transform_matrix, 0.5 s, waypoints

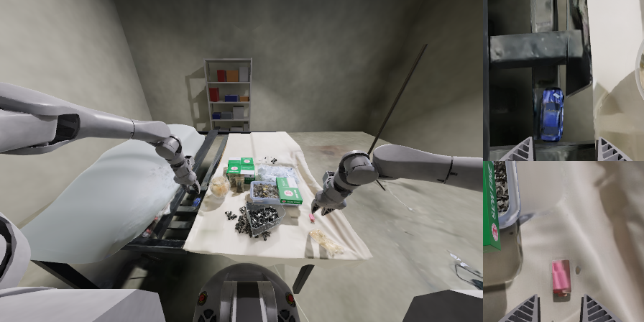R 320 -337 91, 30 -7 -95, -23 -97 0, 34. L 464 303 84, 27 -3 -96, -10 -99 0, 50. Base. Camera -119 25 621, 87 0 -50, 0 -100 0
right matrix: 0.925 -0.234 0.301 0.320 -0.223 -0.972 -0.069 -0.337 0.308 -0.004 -0.951 0.091; gripper: 0.034
left matrix: 0.957 -0.104 0.271 0.464 -0.101 -0.995 -0.026 0.303 0.272 -0.003 -0.962 0.084; gripper: 0.050
base: 0.000 0.000 0.000

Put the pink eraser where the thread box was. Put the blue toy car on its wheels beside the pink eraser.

right matrix: 0.933 -0.236 0.273 0.310 -0.225 -0.972 -0.069 -0.337 0.281 0.003 -0.960 0.067; gripper: 0.035
left matrix: 0.957 -0.104 0.271 0.476 -0.101 -0.995 -0.026 0.313 0.272 -0.003 -0.962 0.042; gripper: 0.052
